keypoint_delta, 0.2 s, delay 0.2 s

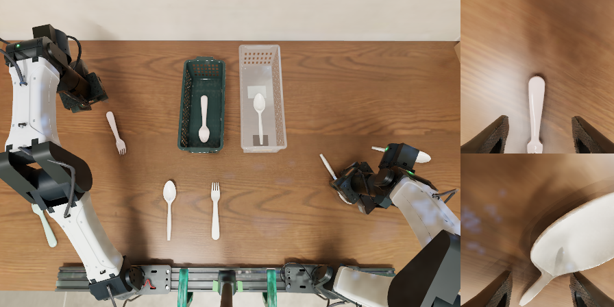R 321 736 122, -22 94 25, -75 0 -66, 46. L -388 661 335, -3 100 9, 90 -2 44, 51. Camera 750, 0 96 27, 100 0 0

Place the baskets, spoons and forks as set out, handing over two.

R500500500496500497503500503 L500505500505500499497500495
